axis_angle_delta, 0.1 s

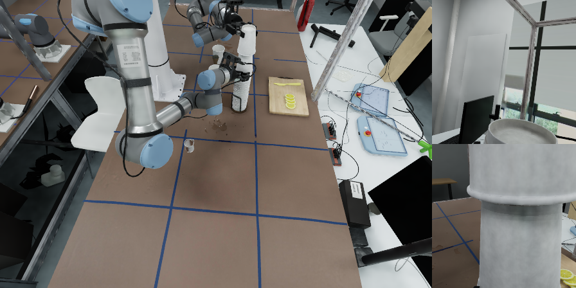R 486 -149 286, 54 75 -38, 81 -58 0, 81. L 499 -140 474, 56 -83 4, -83 -55 14, 71. Camera 409 -1123 1010, -3 57 -82, 100 7 2

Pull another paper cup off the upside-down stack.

right position: 0.0 0.0 0.0; gripper: 8.1
left position: 0.2 0.1 4.1; rotation: 0.47 -0.66 0.58 0.4; gripper: 6.9
